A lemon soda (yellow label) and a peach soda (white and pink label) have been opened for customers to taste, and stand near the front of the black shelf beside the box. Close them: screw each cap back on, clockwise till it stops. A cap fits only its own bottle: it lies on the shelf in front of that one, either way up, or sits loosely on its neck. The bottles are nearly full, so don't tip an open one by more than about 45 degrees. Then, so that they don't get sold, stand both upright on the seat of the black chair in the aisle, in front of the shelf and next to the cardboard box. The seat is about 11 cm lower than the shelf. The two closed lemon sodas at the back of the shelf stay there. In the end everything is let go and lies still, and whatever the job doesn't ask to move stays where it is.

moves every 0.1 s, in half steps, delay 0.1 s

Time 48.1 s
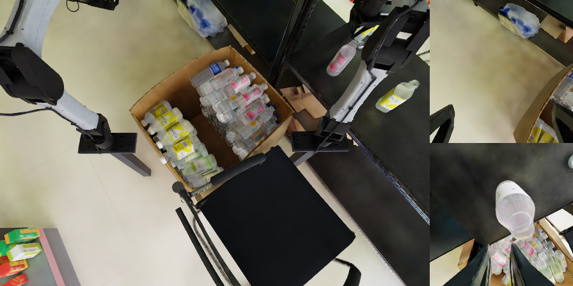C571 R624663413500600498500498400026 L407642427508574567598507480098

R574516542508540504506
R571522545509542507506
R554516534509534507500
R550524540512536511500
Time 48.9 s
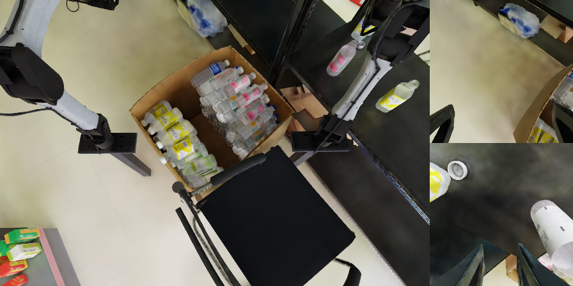C571 R641673425493600507463505407036 L407642427508574567598507480098

R552552539514552527500
R554552538516550526505
R558548537518550526500
R539530520511536519500
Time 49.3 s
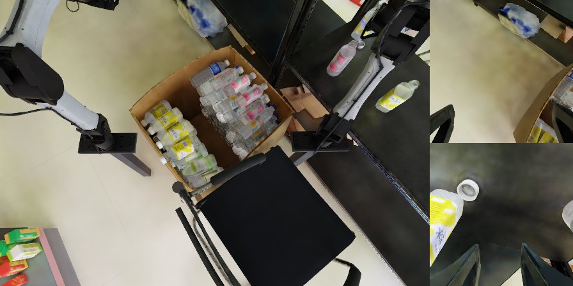C571 R651684432486597519438506422044 L407642427508574567598507480098

R533532514507534521505
R533532516509530518505
R537536514509530520500
R529530504505524515500
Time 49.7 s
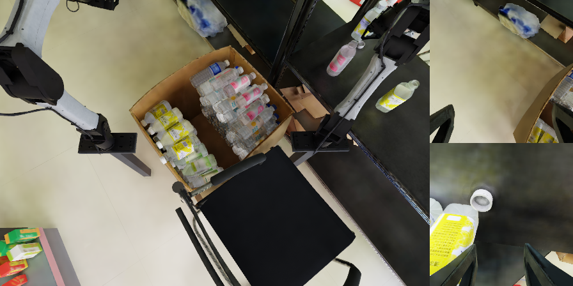C571 R655688435482595525428505431048 L407642427508574567598507480098

R525524504505520513500
R520522503505518513500
R522526503505516513500
R523526500502516512500
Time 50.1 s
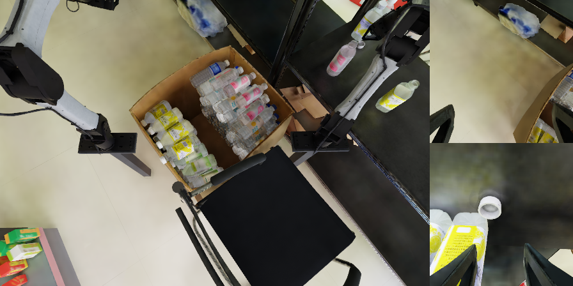C571 R658691437480593530421503439048 L407642427508574567598507480098

R521524499502514512500
R517518500503512509500
R520516502505510507500
R521516499505510507500
